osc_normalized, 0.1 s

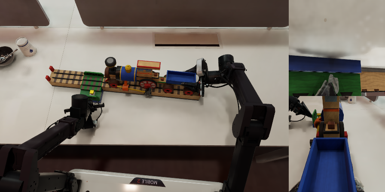R 474 -132 136, 4 97 -25, 100 -4 0, 52. L 366 306 44, 69 16 -71, -23 97 0, 0. Camera 15 5 878, 43 4 -90, 8 -100 0

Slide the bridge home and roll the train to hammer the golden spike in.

[0.000, 0.000, 0.000, 0.000, 0.000, 0.000, 0.76, 0.032, -0.001, 0.000, 0.000, 0.000, 0.000, 1.00]
